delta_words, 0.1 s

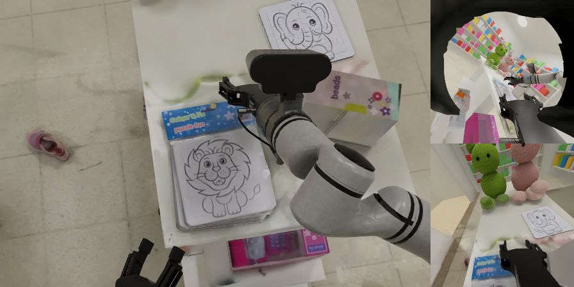R 51 709 328, -23 71 67, 97 19 13, 62. L -77 677 57, 39 10 91, 71 -67 -23, 62. Camera 749, 0 95 30, 100 0 0

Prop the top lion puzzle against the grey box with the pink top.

R right 0 tipaway 0 L right 4 down 3 near 4 tipright 1
